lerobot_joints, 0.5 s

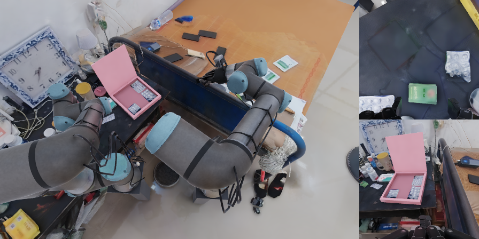R joints 55 -106 122 -89 -42 81, 438 -120 267, 26 72 -65, 86 -47 -18, 1. L joints 112 -100 140 -131 -90 -6, 253 466 66, 0 1 -100, -47 88 1, 72. Camera -196 -50 1042, 47 1 -88, 6 -100 2
{"right_j1.pos": 55.1, "right_j2.pos": -105.9, "right_j3.pos": 122.1, "right_j4.pos": -89.1, "right_j5.pos": -42.3, "right_j6.pos": 81.2, "right_grip.pos": 1, "left_j1.pos": 111.8, "left_j2.pos": -99.6, "left_j3.pos": 140.1, "left_j4.pos": -130.5, "left_j5.pos": -90.0, "left_j6.pos": -6.0, "left_grip.pos": 82}

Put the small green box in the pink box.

{"right_j1.pos": 55.1, "right_j2.pos": -105.9, "right_j3.pos": 122.1, "right_j4.pos": -89.1, "right_j5.pos": -42.3, "right_j6.pos": 81.2, "right_grip.pos": 0, "left_j1.pos": 111.6, "left_j2.pos": -92.7, "left_j3.pos": 143.5, "left_j4.pos": -140.9, "left_j5.pos": -90.0, "left_j6.pos": -6.3, "left_grip.pos": 83}
